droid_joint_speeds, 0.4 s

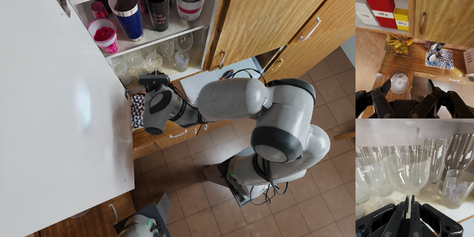R joints -21 14 53 -133 -105 120 135, 610 -139 617, 82 -42 -39, -45 -89 0, 10. L joints 13 -51 24 -154 4 130 29, 345 515 757, 49 -1 -87, 2 -100 2, 89. Camera 156 -5 1497, 22 -12 -97, -48 -88 0

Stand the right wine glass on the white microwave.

[0.18, -0.39, 0.21, -0.30, 0.46, -0.04, 0.12, 1.00, 0.00, 0.00, 0.00, 0.00, 0.00, 0.00, 0.00, 0.00]
